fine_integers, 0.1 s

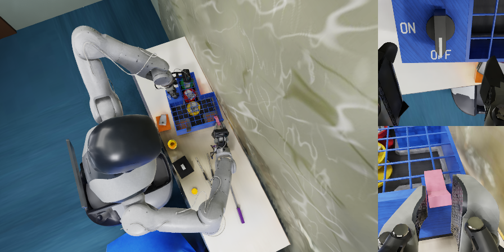R 503 67 126, 24 96 -12, 97 -24 1, 19. L 324 314 181, 21 -2 -98, -7 -100 0, 61. Camera 227 -186 1360, 9 23 -97, 94 -33 1
50281,6676,12630,-14820,-11702,-13225,1904,32444,31425,18141,31113,-1112,3263,6084

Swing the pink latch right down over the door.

50387,6363,11883,-14295,-11104,-13484,1536,32453,31410,18145,31112,-1119,3265,5960
